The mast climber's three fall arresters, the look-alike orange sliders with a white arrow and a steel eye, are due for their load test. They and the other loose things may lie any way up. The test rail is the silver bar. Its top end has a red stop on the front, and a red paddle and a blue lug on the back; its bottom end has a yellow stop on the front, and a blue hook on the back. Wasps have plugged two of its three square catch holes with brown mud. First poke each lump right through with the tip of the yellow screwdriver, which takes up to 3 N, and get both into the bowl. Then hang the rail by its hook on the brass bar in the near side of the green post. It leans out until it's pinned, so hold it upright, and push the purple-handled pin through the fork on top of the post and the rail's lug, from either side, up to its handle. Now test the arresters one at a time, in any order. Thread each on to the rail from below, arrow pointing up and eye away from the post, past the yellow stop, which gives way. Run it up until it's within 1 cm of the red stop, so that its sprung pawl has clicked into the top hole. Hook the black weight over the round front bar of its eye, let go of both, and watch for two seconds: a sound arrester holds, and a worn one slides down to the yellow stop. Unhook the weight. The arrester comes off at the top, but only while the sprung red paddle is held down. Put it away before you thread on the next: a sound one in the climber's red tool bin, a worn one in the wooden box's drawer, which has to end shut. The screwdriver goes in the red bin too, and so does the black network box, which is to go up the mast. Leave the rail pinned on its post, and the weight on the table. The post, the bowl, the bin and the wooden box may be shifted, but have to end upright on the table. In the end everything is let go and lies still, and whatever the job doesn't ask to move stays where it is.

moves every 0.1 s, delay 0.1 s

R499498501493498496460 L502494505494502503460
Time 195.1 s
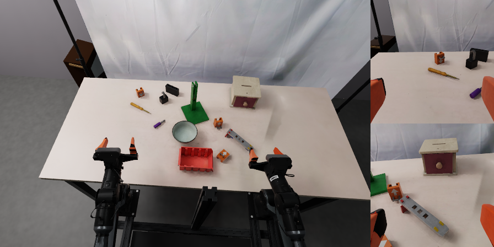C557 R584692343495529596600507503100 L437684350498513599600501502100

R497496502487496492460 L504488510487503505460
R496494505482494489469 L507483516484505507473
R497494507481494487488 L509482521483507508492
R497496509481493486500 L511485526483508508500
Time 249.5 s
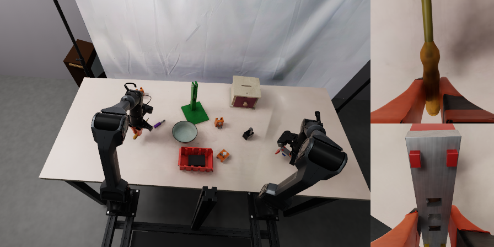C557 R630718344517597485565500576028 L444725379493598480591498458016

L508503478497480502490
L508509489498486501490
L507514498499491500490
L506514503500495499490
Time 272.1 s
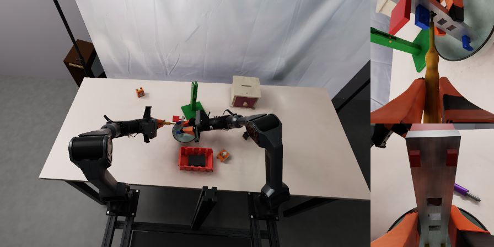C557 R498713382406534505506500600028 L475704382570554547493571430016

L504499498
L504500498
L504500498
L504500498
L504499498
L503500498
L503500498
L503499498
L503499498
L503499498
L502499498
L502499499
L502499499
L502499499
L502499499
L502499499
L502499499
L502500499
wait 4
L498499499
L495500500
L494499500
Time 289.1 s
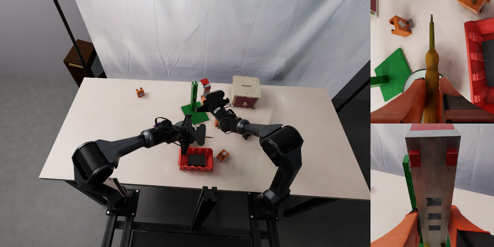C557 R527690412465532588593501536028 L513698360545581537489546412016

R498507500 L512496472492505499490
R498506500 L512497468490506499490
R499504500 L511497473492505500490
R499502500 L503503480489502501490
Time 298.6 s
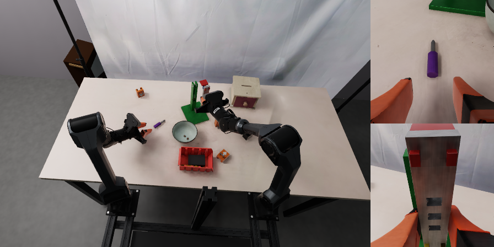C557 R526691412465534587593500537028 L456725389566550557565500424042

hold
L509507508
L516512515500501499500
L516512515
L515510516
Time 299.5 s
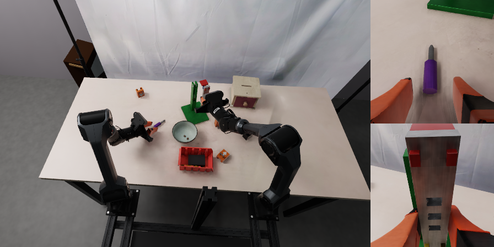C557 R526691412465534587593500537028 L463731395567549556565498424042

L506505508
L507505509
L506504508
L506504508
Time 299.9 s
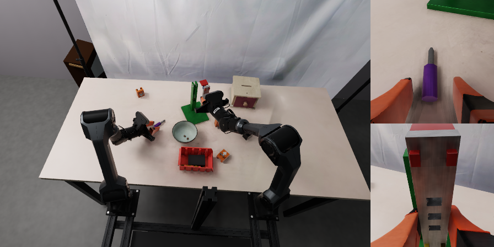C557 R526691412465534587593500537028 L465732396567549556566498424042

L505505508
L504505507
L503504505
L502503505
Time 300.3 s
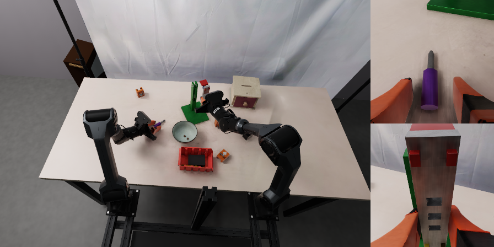C557 R526691412465534587593500537028 L467733398567548556566498425042

L502503504
L501502504
L501502503
L500502503
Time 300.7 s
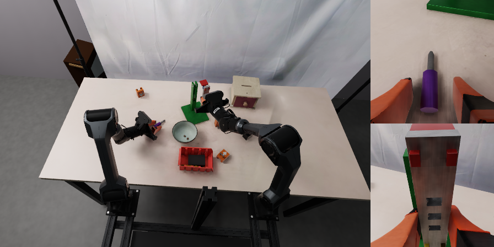C557 R526691412465534587593500537028 L467734398567548556566498425042

L500502503501501502460
L500502503501501502460
L500501502501501502474
L500501501500500501486
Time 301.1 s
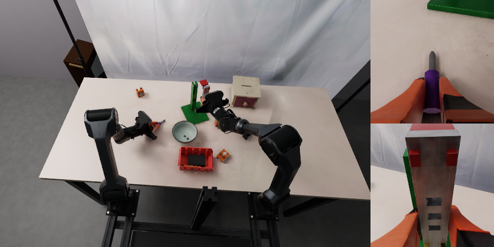C557 R526691412465534587593500537028 L467734399567549557565499424016

L500501500500500501486
L500501500500500501486
hold
hold
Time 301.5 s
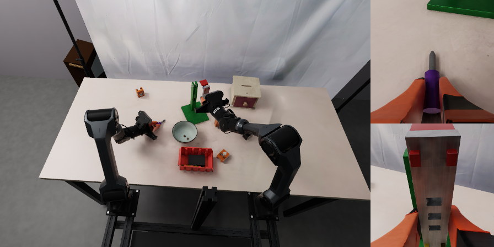C557 R526691412465534587593500537028 L467734399566549557565500424016

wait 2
R495501501 L499486499
R489501503 L498472499
R486502504 L498466504501499502490
R485502505 L500465508504499504490
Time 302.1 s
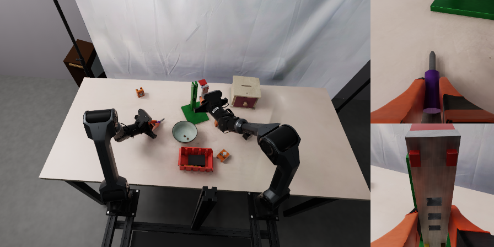C557 R524692413465533587593499538028 L466730400564551557566501425016

R488503505 L498474516507497509490
R490503506 L496480523510495513490
R494503505 L494483528511493516490
R496503504 L492483531512492518490
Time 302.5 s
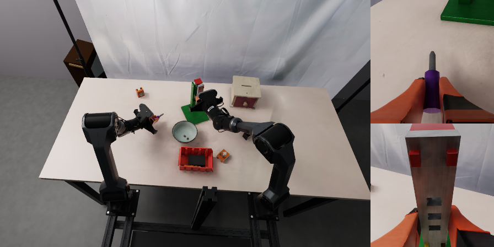C557 R519692415465533588593499538028 L465725404556555562567513427016

R498502502 L493481529511492519490
R499502501 L494480527510492519490
L499480521506493520490
L503480516503494520490
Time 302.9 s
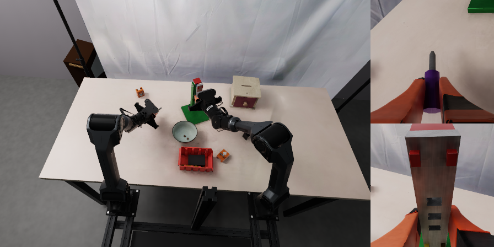C557 R519692416465533588593499538028 L463723413537560571567536435016

R501502499 L514482504498497518490
R501502499 L524484494494499516490
L528487486490501511490
L529491482487503507490
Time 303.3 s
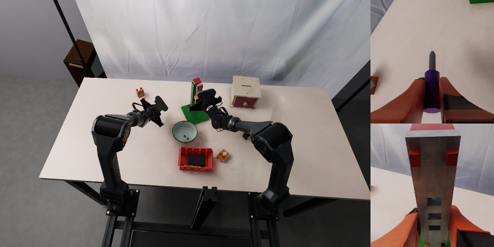C557 R519692416465533588593499537028 L468721412521570568558547434016

L515494488485501500490
L502497494484499497490
L501495499484500491490
L502495502484500487490
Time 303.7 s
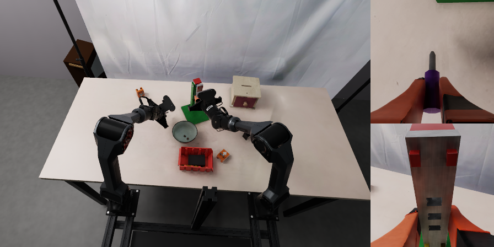C557 R519693416465534587593500537028 L474720407520583553555535424016

L509491503487503483490
L514487504490506481490
L519479507494508480490
L521473509498509479490
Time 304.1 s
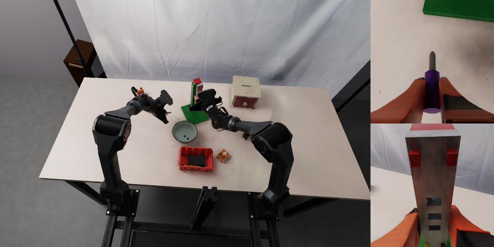C557 R519693416465534587593500537028 L478718407537585537556511418016

L521468511501509479490
L520464512504509479490
L517461513506509480490
L514463512507508482490
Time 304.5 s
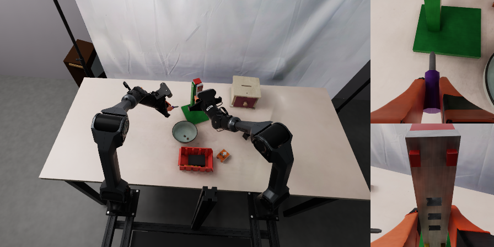C557 R519693416465534587593500537028 L485708410560574531548498412016

L509471511506505486490
L506475509506504489490
L503477508506503490490
L502479508506503491490
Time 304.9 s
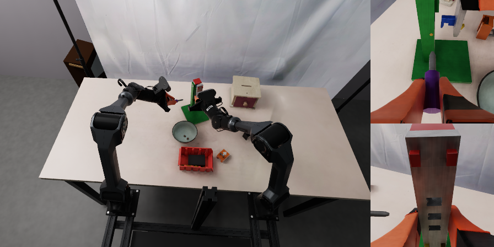C557 R519693416465534587593500537028 L490699412573562530540496409015

L501481508505502493490
L500484507504501494490
L499488505503500496490
L498489505503500496490
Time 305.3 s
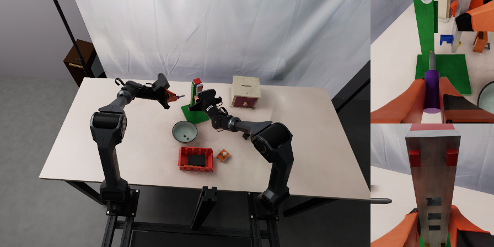C557 R519693416465534587593500537028 L491694414578555530537498407015

L498489505503500496490
L498487506503500496490
L498487506503500496490
L497490505503500497490
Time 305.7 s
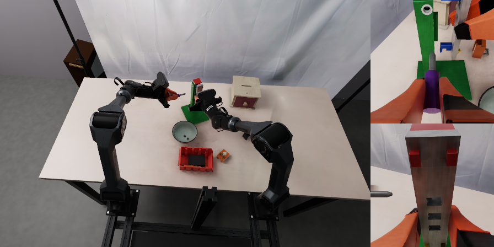C557 R519693416465534587593500537028 L492692414581551530536499407016

L496494504502499498490
L496496503
L496497503
L496497503
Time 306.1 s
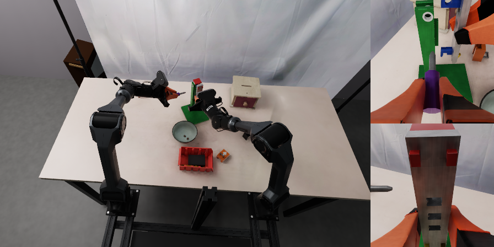C557 R519693416465534587593500537028 L492691415582549530535500406016

L496497503
L497498502
L498498502
hold
hold
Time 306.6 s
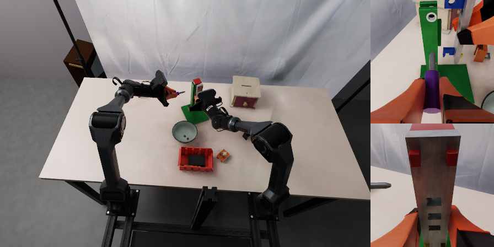C557 R519693416465534587593500537028 L491690416582549531536499407016

hold
R499499503
R498499506
R498499507
R498499507
R500501506
R501502505
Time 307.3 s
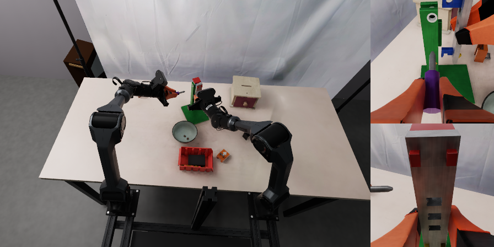C557 R518692417465534587593500538028 L491690416582549531536500407016

R502502504
R502501504
R502501504
R501501503
R501501502
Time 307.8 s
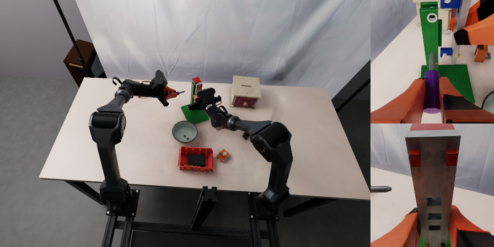C557 R518692417465534587593500537028 L491690416582549531536500407016

hold
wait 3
R499499501
R498499501
hold
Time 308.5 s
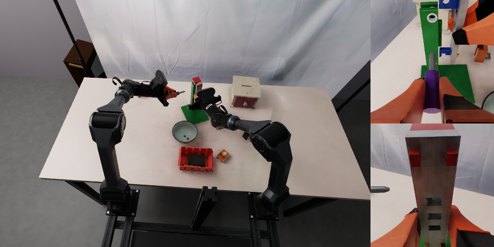C557 R518692418465534587593500537028 L491690416582549531536500407016

hold
hold
hold
R499501499
R499501499
R499501499
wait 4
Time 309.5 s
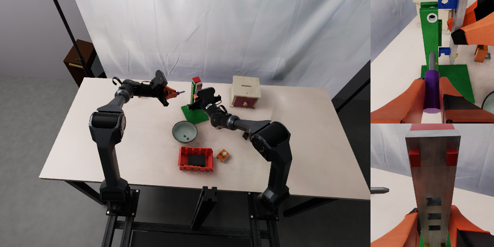C557 R518693418465534587593500537028 L491690416582549531536500407016

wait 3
R500500501
R500500503
R500500503
R500498504
R500497503
R500497503
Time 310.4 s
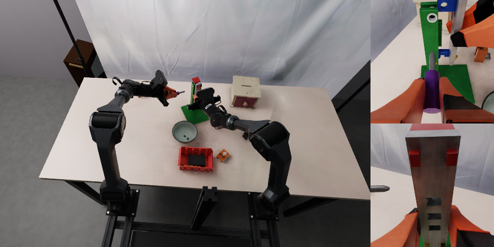C557 R517693418465534587593500537028 L491690416582549531536500407016

R501498503
R501498502
R501499502
hold
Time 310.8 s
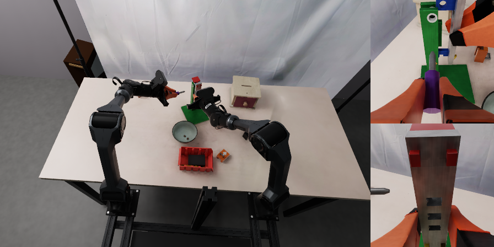C557 R517693419465534587593500537028 L491690416582549531536500407016

hold
hold
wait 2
R499500502 L506497501
R498499504498500499490 L512493503
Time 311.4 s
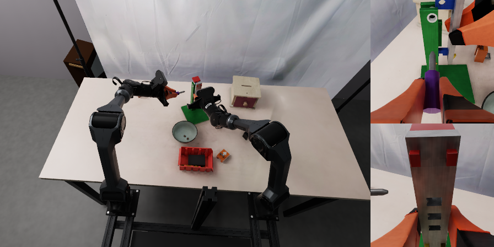C557 R517693419465534587593500537028 L491690416582549531536500407016

R497500505497500498490 L516490504
R498501505497500498490 L518490505
R499502503 L517492504
R500502501 L515494505
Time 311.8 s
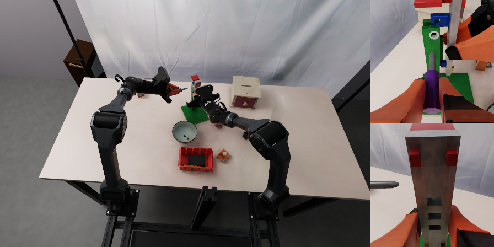C557 R516692421465536586593499538028 L495685418582547532537500407016

L510499503
L507502502
L506503502499500501490
R500503500 L505504502
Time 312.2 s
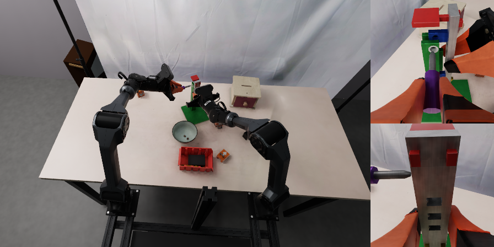C557 R516693421465537586593499538028 L498683419582547532537500407016

R500505500 L503504501
R500507500 L502504500
R500507500 L502505500
R500508500 L502505500
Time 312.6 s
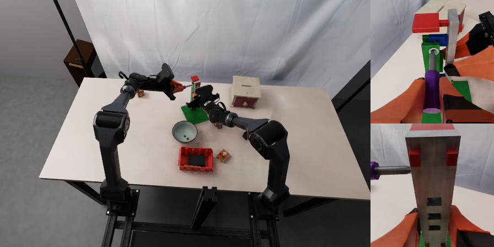C557 R516694421465537586593499538028 L499683419582547532537500407016

R500509500 L502505500
R500508499 L502504500
R501507499 L501502500
R501506498
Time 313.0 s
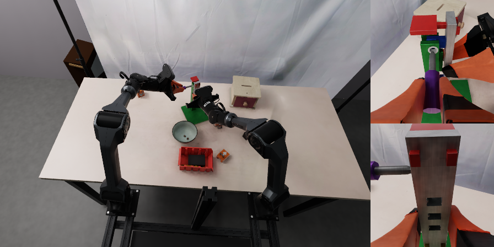C557 R516695421465537586593499538028 L499684419582548532536500407016

R501504498
R501504499
R501504499
R501504500
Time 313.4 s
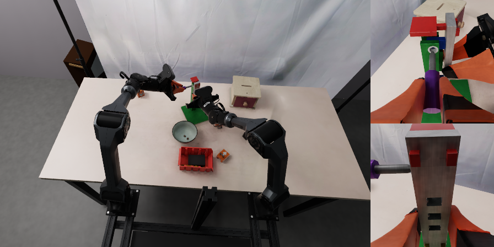C557 R516696421465537586593499538028 L499684419582548532537500407016

R500503500
R500502500
R500502500
R500502500
R500502500
R500502500
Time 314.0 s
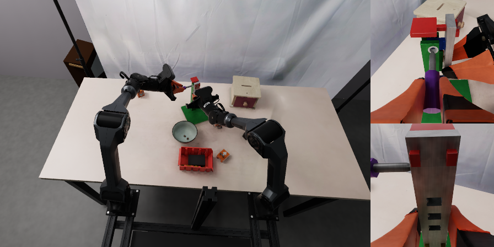C557 R516696421465537586593499538028 L499684419582548532537500407016

R500502499
hold
R500502499
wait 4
L502500500
L503500501500500499490
L505500502
L506500503
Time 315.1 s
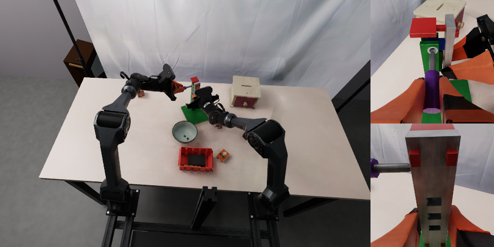C557 R516696422466537586593499537028 L500684419582548532536500407016

L507499503
L507499503
L507499503
L506499503
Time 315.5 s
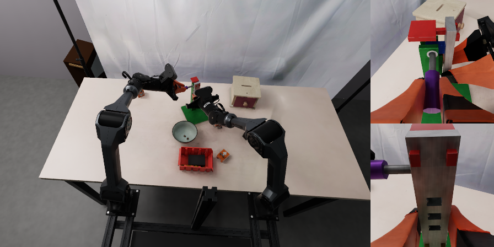C557 R516696422466537586593499537028 L502684420582548532536500407016

L505499502
L504499502
L503499502
hold
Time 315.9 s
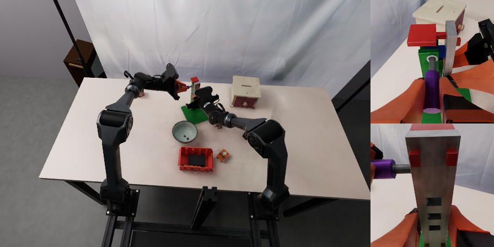C557 R516696422466537586593499537028 L503684420582548532536500407016

hold
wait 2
L504500502
L507500503
L506500503
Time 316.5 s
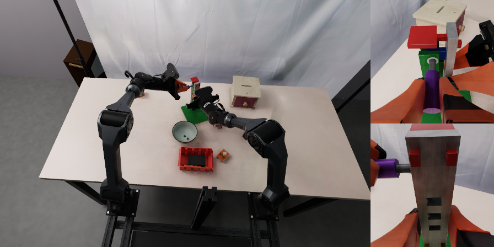C557 R516696422466537586593499537028 L504684421582548532536500407016

L506499503
L506499503
L506500503
L505500503
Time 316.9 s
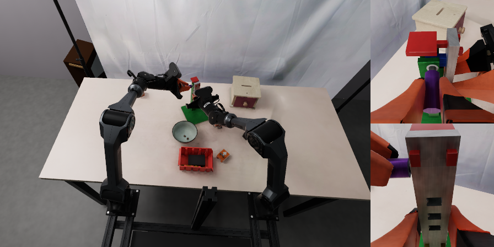C557 R516696422466537586593499537028 L507684422582548532536499407016

L505500502
L504500502
L503500501
hold
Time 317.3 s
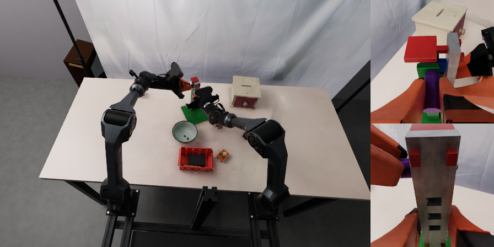C557 R516696422466537586593499537028 L508684422582548532536499407016

hold
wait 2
R500501500500500500518 L501500500501500499518
R500500500500500500518 L501499500501500499518
R500500500500500500515 L501500500500500500513
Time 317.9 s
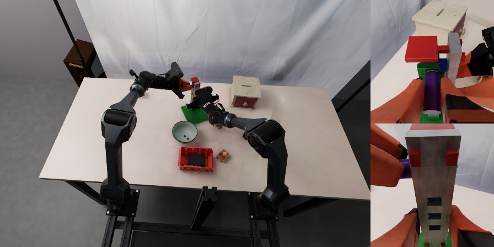C557 R517697421466537586593499537036 L508684422582548532536499407025

R499496502
R499494502
R499495502
R499495502
R504490490 L486494496
R509485477 L474487491
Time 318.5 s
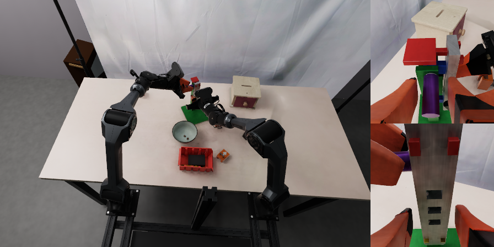C557 R517698421466538586593499538045 L509684422582547532536500407032

R509486477 L475487490
R515490476501502501500 L475485484501499500500
R521496474501503501500 L477485479501498500500
R528507476500506501519 L484492474501497500540
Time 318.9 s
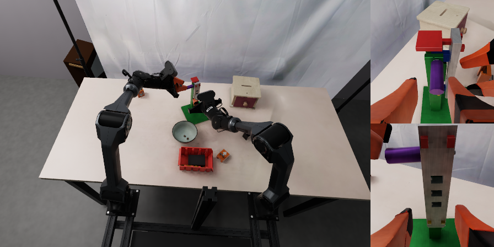C557 R520696413465539585592498538045 L501681420581548534539499408032

R531515480500508502519 L489496474501496499540
R529518485500508502509 L494499476501495499540
R530519485500508502500 L494503477500494500524
R531518484500508502500 L494505477500493501511
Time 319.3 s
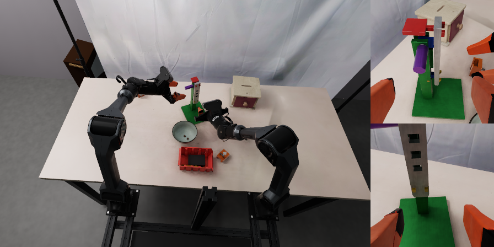C557 R528702405471541586595499532063 L497681412580548537543498410084

R533518483501509501500 L493506476500493501500
R533518483501508501500 L495505480501494501500
R534517482502508501500 L496503484501496501500
R533519482501508501500 L497502487501497501500
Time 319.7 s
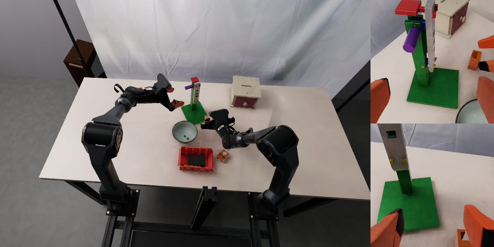C557 R538710398478542588597499525063 L494684405575550543550498414090

R529520484501506500500 L499499491
R524520486501505500500 L500498494
R519518489502503500500 L501496497
R515515491502503500500 L501496497
